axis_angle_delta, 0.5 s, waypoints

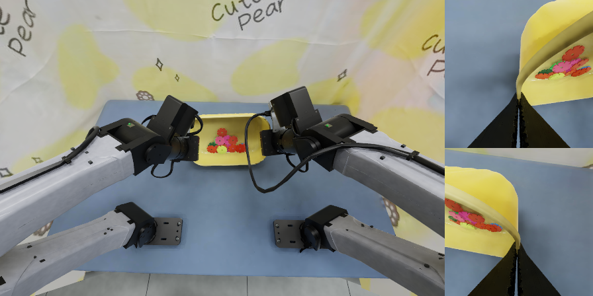R 245 -120 99, 46 15 -88, 17 -98 -7, 3. L 226 119 89, 43 -10 -90, -7 -99 7, 3. Camera -9 7 561, 45 2 -89, 2 -100 -1

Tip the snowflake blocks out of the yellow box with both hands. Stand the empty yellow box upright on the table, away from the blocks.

right position: 0.1 0.1 1.7; rotation: 0.01 -0.99 -0.13 37.2; gripper: 0.0
left position: 1.3 0.3 1.2; rotation: 0.03 -1.00 -0.02 34.1; gripper: 0.0
